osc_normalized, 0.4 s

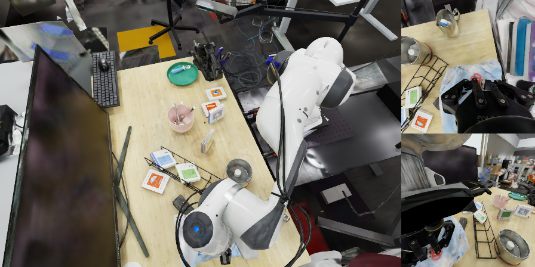R 517 455 157, -28 6 -96, 22 97 -1, 14. Camera 626 513 991, -14 -50 -86, -96 27 0

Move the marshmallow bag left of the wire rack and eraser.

[-0.025, 0.171, -0.494, -0.006, -0.009, 0.024, 1.00]
